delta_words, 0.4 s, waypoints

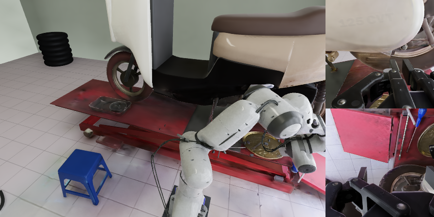R 918 503 576, 17 87 46, -93 -2 37, 89. L 775 714 879, 34 7 94, 91 21 -35, 15. Camera 900, 0 54 84, 100 0 0

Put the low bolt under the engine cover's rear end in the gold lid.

L right 22 down 5 away 8 tipaway 6 cw 2 tipleft 5 open 1
